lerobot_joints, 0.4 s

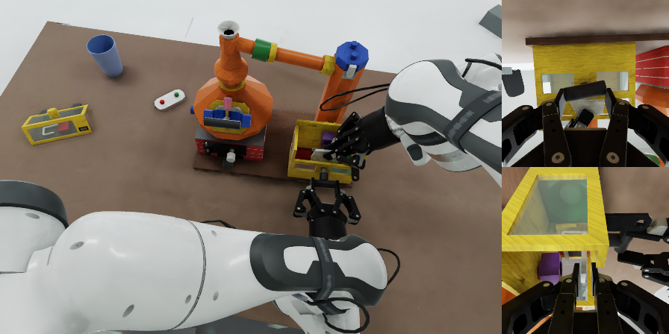R joints 52 8 -35 -119 48 125 77, 531 -109 133, -3 56 -83, -100 -5 0, 17. L joints -53 27 -17 -113 101 109 45, 472 -112 87, 96 7 -27, -7 100 4, 54. Camera 140 4 763, 45 8 -89, 19 -98 1
{"right_j1.pos": 51.6, "right_j2.pos": 7.5, "right_j3.pos": -34.9, "right_j4.pos": -119.0, "right_j5.pos": 48.3, "right_j6.pos": 124.6, "right_j7.pos": 76.6, "right_grip.pos": 19, "left_j1.pos": -53.4, "left_j2.pos": 27.3, "left_j3.pos": -17.3, "left_j4.pos": -112.8, "left_j5.pos": 100.7, "left_j6.pos": 108.8, "left_j7.pos": 44.8, "left_grip.pos": 61}

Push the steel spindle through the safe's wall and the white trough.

{"right_j1.pos": 51.6, "right_j2.pos": 8.0, "right_j3.pos": -34.9, "right_j4.pos": -118.6, "right_j5.pos": 48.2, "right_j6.pos": 124.8, "right_j7.pos": 76.8, "right_grip.pos": 20, "left_j1.pos": -53.6, "left_j2.pos": 27.3, "left_j3.pos": -17.3, "left_j4.pos": -113.0, "left_j5.pos": 100.5, "left_j6.pos": 108.4, "left_j7.pos": 44.7, "left_grip.pos": 16}
